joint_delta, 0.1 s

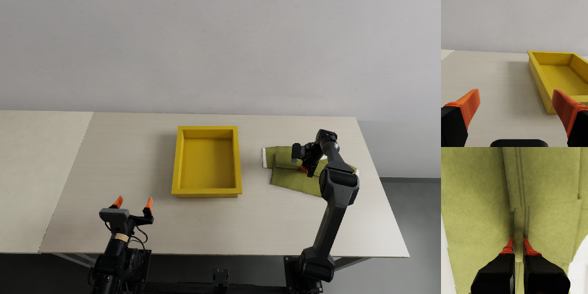R joints -21 132 -99 4 68 -90, 430 -368 25, -3 10 -99, 98 -19 -5, 12. L joints -3 -1 1 -1 19 -5, 178 298 173, 97 -3 -23, -2 -100 7, 100. Camera -138 0 996, 56 1 -83, 5 -100 2

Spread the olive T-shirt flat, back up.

R489517466499501514488
